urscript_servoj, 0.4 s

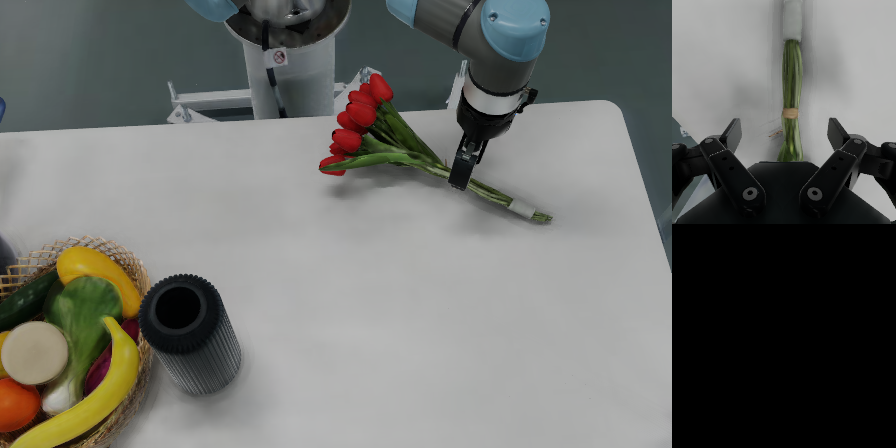R joints 167 -100 -120 -49 89 -12, 427 -239 63, 0 0 -100, -1 -100 0, 88. Camera 486 -846 971, -19 42 -89, 91 42 0
servoj([2.9115, -1.7507, -2.0999, -0.8635, 1.5581, -0.2163])
rq_move(0)

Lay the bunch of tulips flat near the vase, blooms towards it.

servoj([2.9009, -1.7924, -2.1256, -0.7848, 1.5567, -0.2270])
rq_move(26)
